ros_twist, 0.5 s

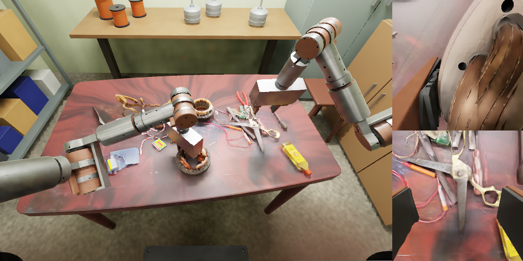R 639 -254 163, 25 2 -97, 8 -100 0, 60. L 536 43 33, 0 1 -100, -71 -71 -1, 33. Base. Head 0 52. Camera 156 -2 660, 61 0 -79, 0 -100 0

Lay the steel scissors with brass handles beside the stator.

right_twist: {linear: {x: 0.000, y: -0.001, z: -0.002}, angular: {x: 0.00, y: -0.01, z: -0.01}}
right_gripper: {position: 0.060}
left_twist: {linear: {x: -0.001, y: 0.002, z: 0.004}, angular: {x: 0.01, y: 0.00, z: 0.00}}
left_gripper: {position: 0.058}
cmd_vel: {linear: {x: 0.000, y: 0.000}, angular: {z: 0.000}}
head: {pan: 0.00, tilt: 0.00}
